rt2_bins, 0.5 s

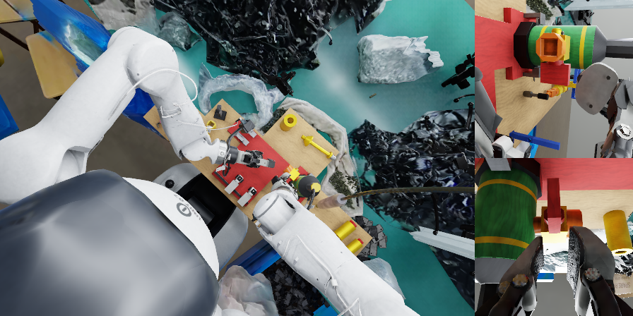R 342 -156 177, 39 1 -92, -1 100 1, 20. L 351 -66 159, 53 -80 -27, 4 -29 96, 99. Camera 241 -31 985, 6 6 -100, 69 -73 0

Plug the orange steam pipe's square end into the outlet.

0 126 126 129 128 132 130 127 128 128 128 128 128 128 43
